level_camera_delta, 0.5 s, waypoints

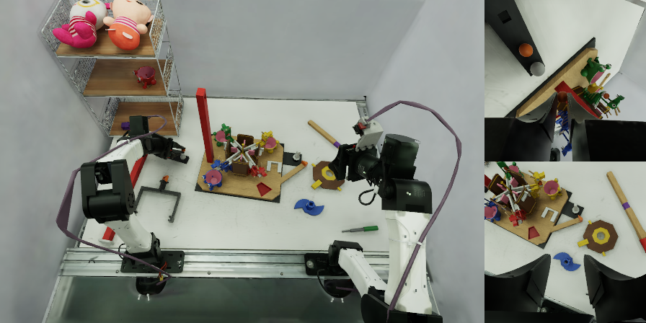R 302 654 387, -29 56 77, 95 7 31, 48. L -218 867 565, 39 76 52, 32 -64 70, 15. Camera 953, 2 86 51, 100 -3 0

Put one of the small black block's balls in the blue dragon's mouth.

R500500500500500500501 L556483467582566540485
